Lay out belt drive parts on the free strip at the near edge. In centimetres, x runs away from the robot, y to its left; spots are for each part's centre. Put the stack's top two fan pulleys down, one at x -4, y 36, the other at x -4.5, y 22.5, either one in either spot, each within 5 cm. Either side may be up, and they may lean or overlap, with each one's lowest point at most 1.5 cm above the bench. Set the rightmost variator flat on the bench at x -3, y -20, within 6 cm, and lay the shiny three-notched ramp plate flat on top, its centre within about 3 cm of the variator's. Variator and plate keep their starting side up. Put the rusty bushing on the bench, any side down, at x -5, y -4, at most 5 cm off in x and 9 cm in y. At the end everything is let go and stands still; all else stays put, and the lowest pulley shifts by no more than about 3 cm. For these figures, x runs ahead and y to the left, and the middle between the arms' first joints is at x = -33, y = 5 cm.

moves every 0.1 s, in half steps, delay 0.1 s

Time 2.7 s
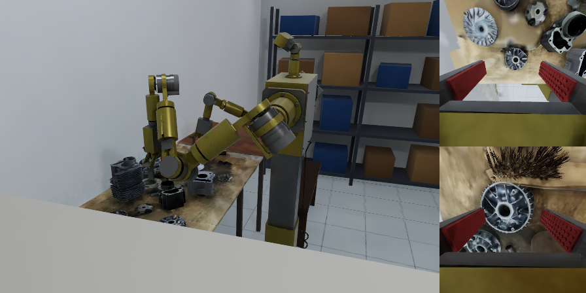C520 R465692737477597505595523481085e551633710 L439641535500600501537499593084e460613496

R497532499500500506500
R494518500e515506520
R490508502e504494526
R486504508
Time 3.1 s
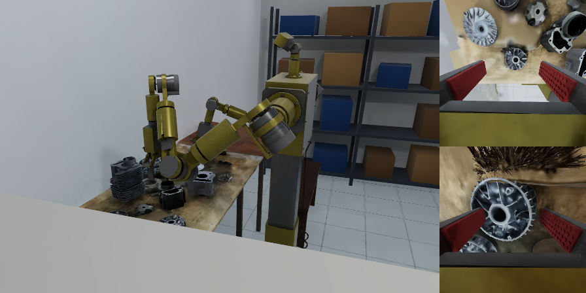C520 R463697737474596505594526480085e554636711 L439641535500600501537499593084e460613496

R485500506
R491498504
hold
hold
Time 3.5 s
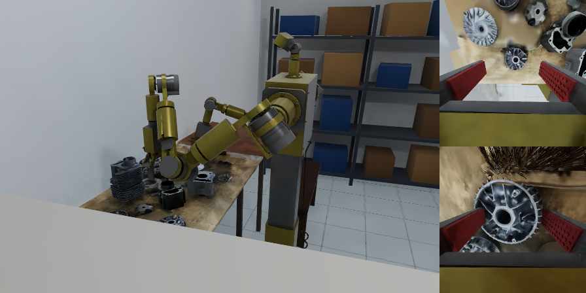C520 R461697738474597505594526480085e552633713 L439641535500600501537499593084e460613496

hold
R502482499500496489500
R504464499499492481500
R492470501501474482500
R486488502503454486500
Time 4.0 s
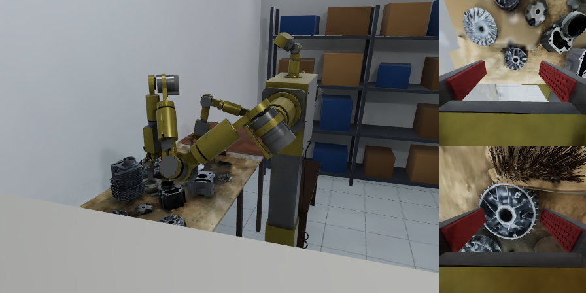C520 R462693737485599503598515490085e546624715 L439641535500600501537499593084e460613496

R486494503503450486500
R488498503505452485500
R491508504503470492500
R494520502501488497500
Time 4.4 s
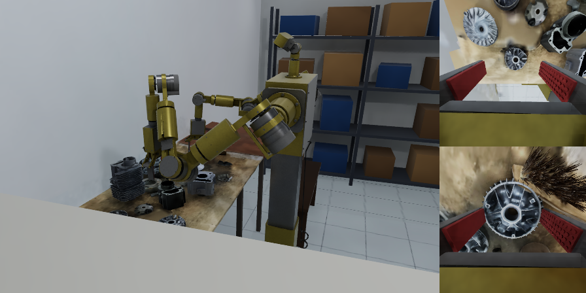C520 R458693739492600502597507523085e539610718 L439641535500600501537499593084e460613496

R500518500
R501508497
R500504500500522500500e498492505
R500502500497544499500e500494504
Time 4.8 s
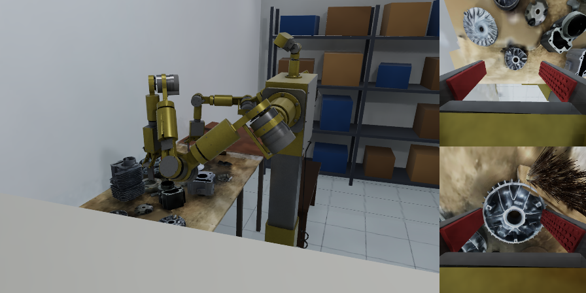C520 R458695739493600503598506518087e538607718 L439641535500600501537499593084e460613496

R501502502496546500500
R500500500496546501500
R501500497498548501500
R501502497496548501500
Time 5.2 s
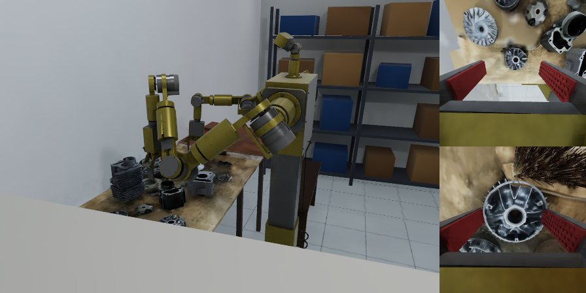C520 R458695739494600503598507481087e538607718 L439641535500600501537499593084e460613496

R501502497496546501500
R499502498496546500500
R499502498496546500500
R499500498496546501500e503504501
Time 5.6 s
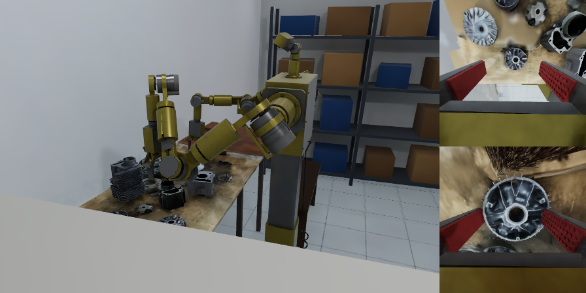C520 R458695739494600503586507450087e537607717 L439641535500600501537499593084e460613496

R501500497496546501500
R503500501498546501500
R500500500498524501500
hold
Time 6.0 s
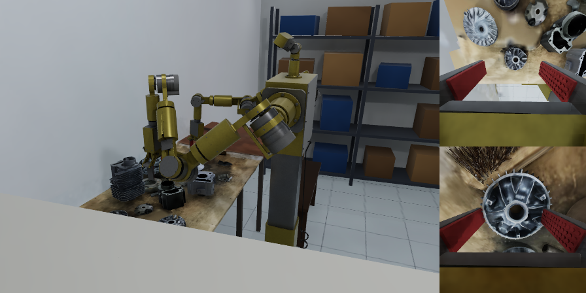C520 R459695739493600503564506424087e538608716 L439641535500600501537499593084e460613496

R500480500
R500460500
R504476499504482505500
R510498498507464508500
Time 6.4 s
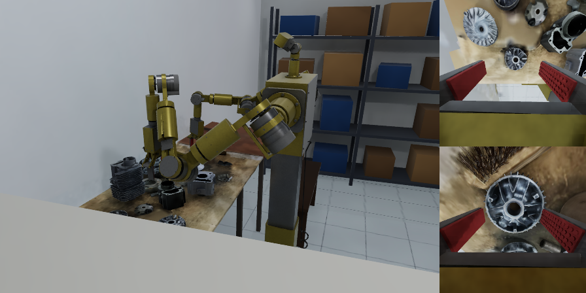C520 R458689737491600502569508428086e539611717 L439641535500600501537499593084e460613496

R514510498509460507500
R514506498510458509500e542558524
R514506497508458510500e546552529
R515508500509458507500
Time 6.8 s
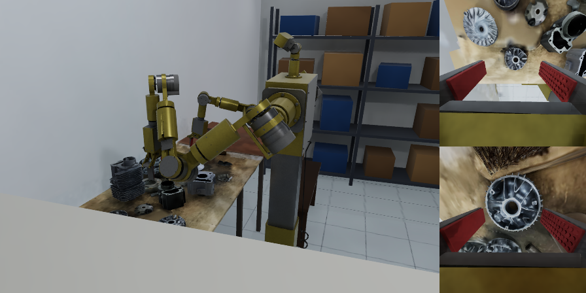C520 R461691737483598505587517454086e548624720 L439641535500600501537499593084e460613496

R515506500507458508500
R514506498508458510500
R509506501506478504500
R504504500
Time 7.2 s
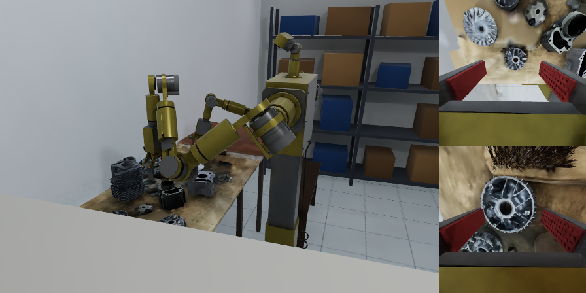C520 R464692737477597505595523481086e555631724 L439641535500600501537499593084e460613496

R500500500
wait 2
R501514504500510504500
R503528507500520506500
R500522504501512504500
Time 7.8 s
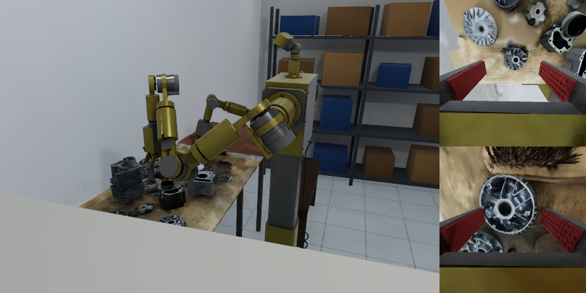C520 R464695738475597507593526474086e556633724 L439641535500600501537499593084e460613496

R490510502
R486504503
R484500504
R490500502
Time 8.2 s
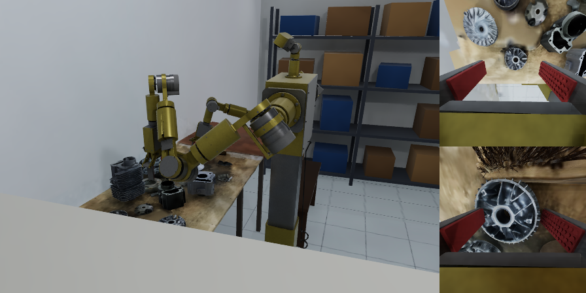C520 R462696739475596508592527472086e557633723 L439641535500600501537499593084e460613496

hold
hold
hold
R503504497498500494500
R506510493496500491500
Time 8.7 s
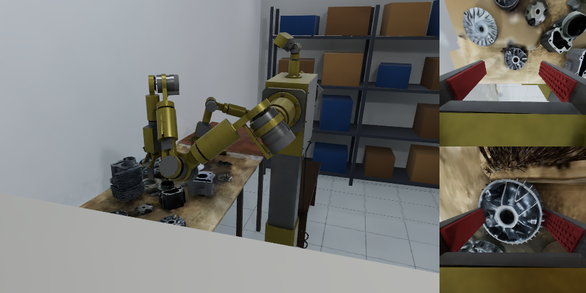C520 R461697739476597508593525472086e555632723 L439641535500600501537499593084e460613496

R499506496498500494500
R496504501499500496500
R494504502
R491504504501500497500
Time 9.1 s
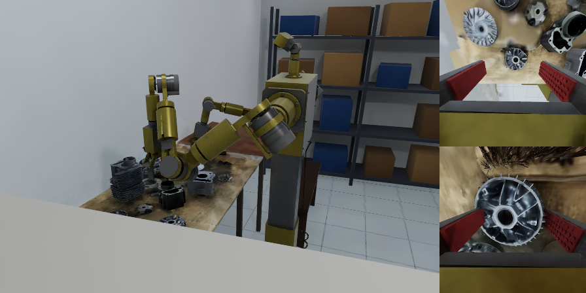C520 R461697739479598507593522471086e552629722 L439641535500600501537499593084e460613496

R494502502
hold
hold
hold
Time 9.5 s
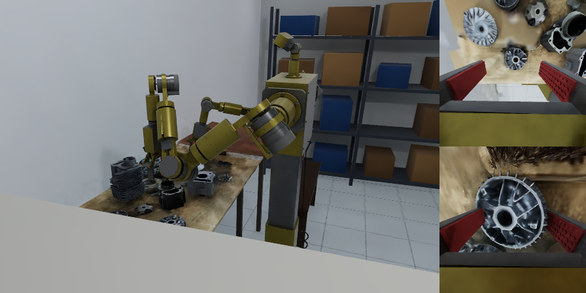C520 R460698739480598507593521471086e551627722 L439641535500600501537499593084e460613496

R498504501
R496506501
hold
hold
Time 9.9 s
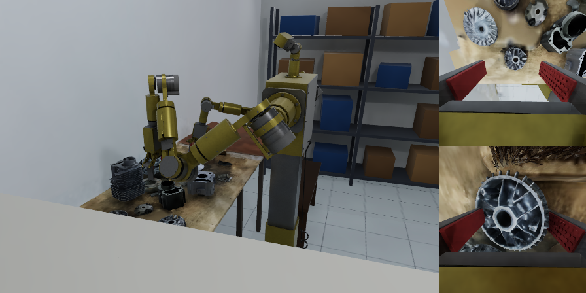C520 R459698739480598507594521472086e551627722 L439641535500600501537499593084e460613496

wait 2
R504498499
R506494498
R507488497
R509484496
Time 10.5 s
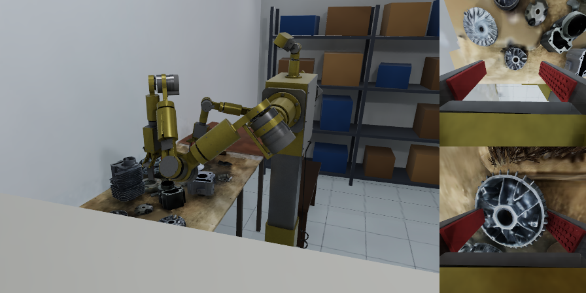C520 R460697738480598507594521472086e550626722 L439641535500600501537499593084e460613496

R504476499496514495500
R499466503491528489500
R493474503488540487500
R488490503488550487500
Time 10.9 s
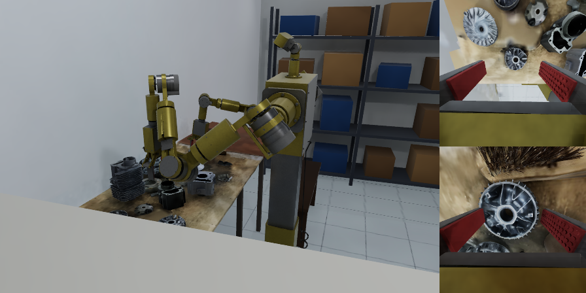C520 R461693739489599505587512453086e545619721 L439641535500600501537499593084e460613496

R489506500492534490500
R494518502496516495500
R496514501499508498500
R500508500
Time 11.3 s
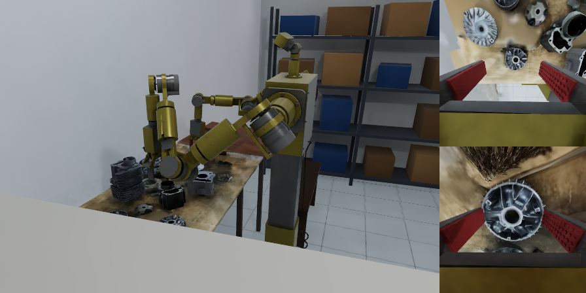C520 R460695740494600502578506438086e539609719 L439641535500600501537499593084e460613496

R500502500500482500500
R500500500503462501500
R500502500504460500500
R500502500502460499500
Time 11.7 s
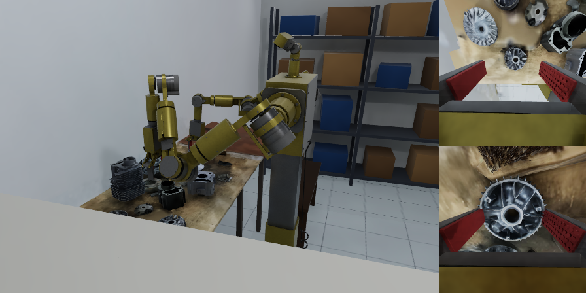C520 R459695738493600502590507456087e539609719 L439641535500600501537499593084e460613496

R501500502502458499500
R501500502504460499500
R503502501502480499500
hold
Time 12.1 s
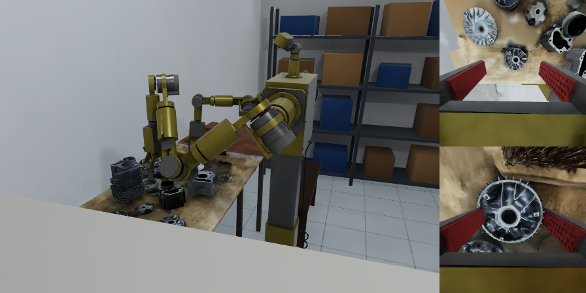C520 R459695738493600502598507482086e539608720 L439641535500600501537499593084e460613496

R499480503
R500462500
R507482497503504514500
R517500495504506520500
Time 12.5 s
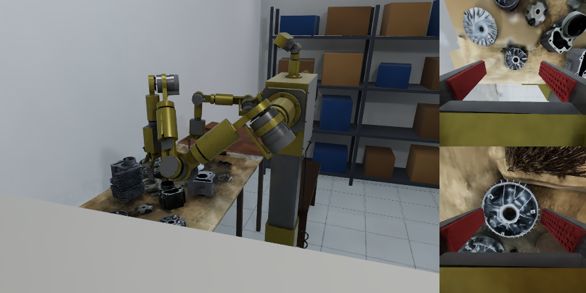C520 R459690738488599503597512481086e543614721 L439641535500600501537499593084e460613496

R542516492505508528500e606634522
R526508494504506520500e574584518
R517514500
hold
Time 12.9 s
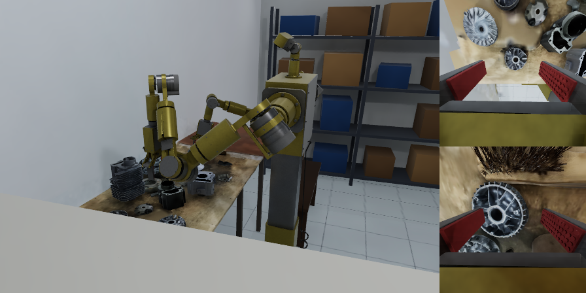C520 R465693737478597505594523476086e556631724 L439641535500600501537499593084e460613496

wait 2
R490502496501506502500
R479506491501512502500
R487516494501506502500
R495524498502500506500
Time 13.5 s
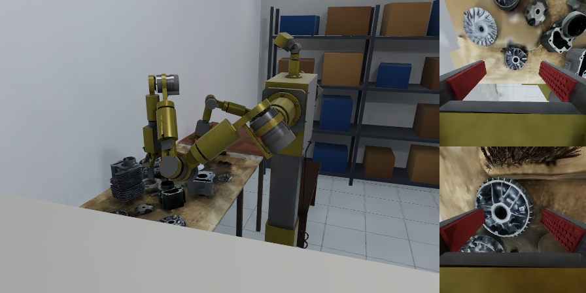C520 R462693736476597507593525472086e555632723 L439641535500600501537499593084e460613496

R493518503
R491510504
R486504503
R484502504
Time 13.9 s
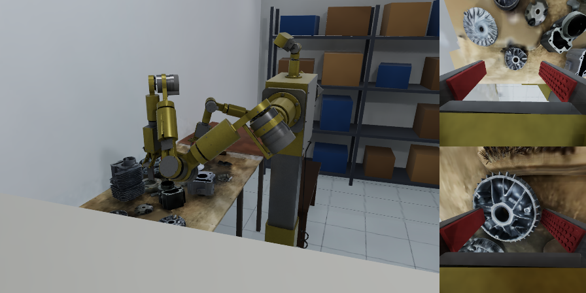C520 R460697737475596508592527472086e555632722 L439641535500600501537499593084e460613496

R491500504
hold
hold
hold
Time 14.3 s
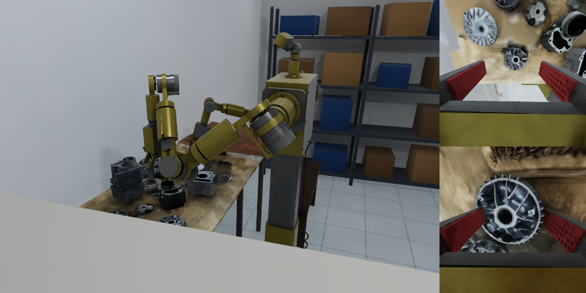C520 R459697738475596508592527472086e552629722 L439641535500600501537499593084e460613496

R502480499496506491500
R504462499493510481500
R496470500492526486500
R492488501491542493500
R491496499491544493500
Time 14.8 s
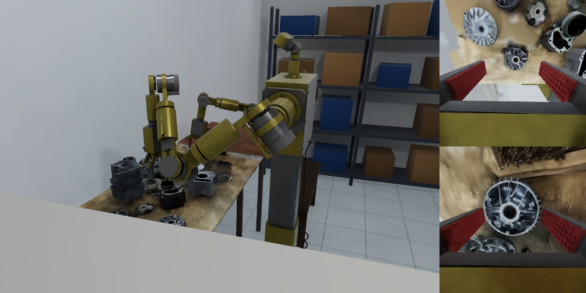C520 R459692738486599505587514453086e544618720 L439641535500600501537499593084e460613496

R492498501491544493500
R491498499491544493500
R494500500491544493500
R496508500494526496500
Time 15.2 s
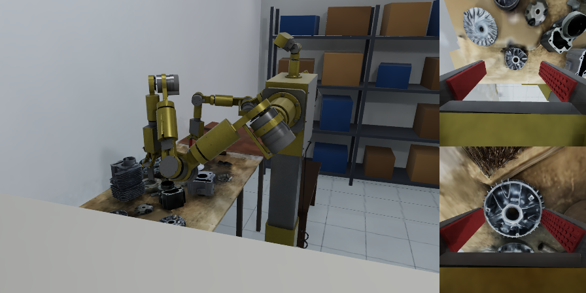C520 R457693739493600503566506425086e538607717 L439641535500600501537499593084e460613496

R496520500499506498500
R498516501
R502508499
R502504499502478499500
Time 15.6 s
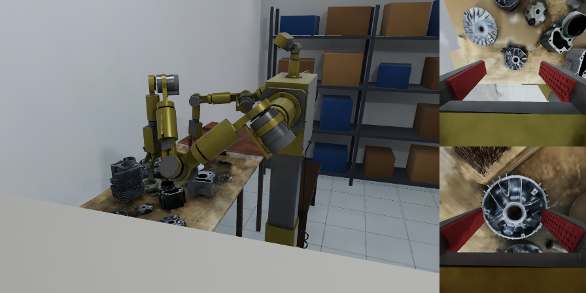C520 R456695738493600502563506423087e535601716 L439641535500600501537499593084e460613496

R500502500502454499500
R501502502502450499500
R500500500500500500500
R500500500500500500500
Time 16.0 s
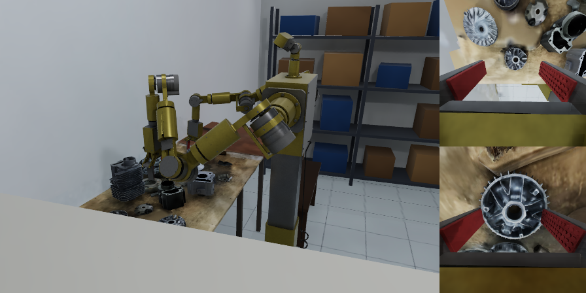C520 R456695738493600502578506438087e535600716 L439641535500600501537499593084e460613496

R500500500502482499500
hold
hold
hold
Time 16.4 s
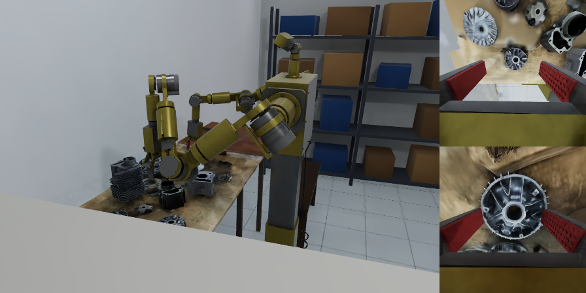C520 R456695737493600501582506443087e535601716 L439641535500600501537499593084e460613496

hold
R503500501500480500500
R503498501503458501500
R501500502504454500500
R501502502504454499500e500496506
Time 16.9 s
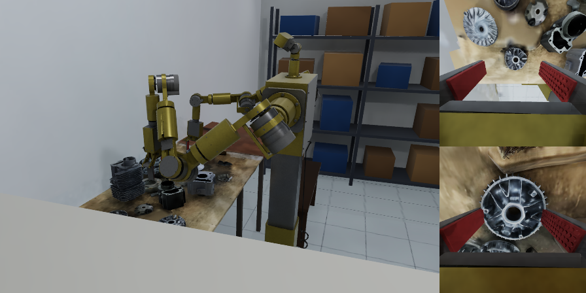C520 R456695737492600501592507462087e536602717 L439641535500600501537499593084e460613496

R501500502504452499500
R501500502504452499500
R501500502504454499500
R501500502504454500500e505508507
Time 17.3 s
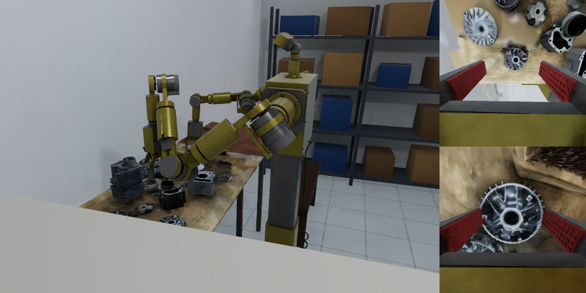C520 R456695737493600501600507499087e536601718 L439641535500600501537499593084e460613496

R500500500504454500500e506508509
R500500500504454499500
R500500500504454499500
R500498500502454499500
